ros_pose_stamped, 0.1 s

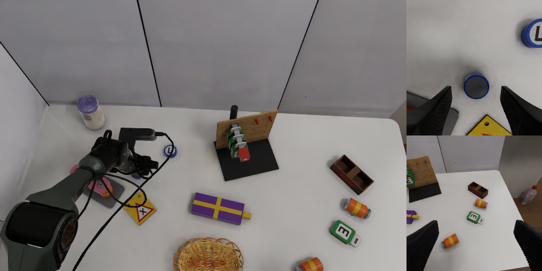R 102 -347 288, 86 -12 -49, -13 -99 1, 100. L 428 234 49, 21 -2 -98, -5 -100 1, 63. Camera 76 8 942, 46 3 -89, 5 -100 -1
right_pose: {position: {x: 0.1018, y: -0.3470, z: 0.2885}, orientation: {x: 0.862, y: -0.054, z: 0.502, w: 0.036}}
right_gripper: {position: 0.0998}
left_pose: {position: {x: 0.4280, y: 0.2340, z: 0.0486}, orientation: {x: 0.994, y: -0.025, z: 0.107, w: 0.007}}
left_gripper: {position: 0.0632}

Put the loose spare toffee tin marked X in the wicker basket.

left_pose: {position: {x: 0.4295, y: 0.2277, z: 0.0244}, orientation: {x: 0.994, y: -0.033, z: 0.106, w: 0.008}}
left_gripper: {position: 0.0626}
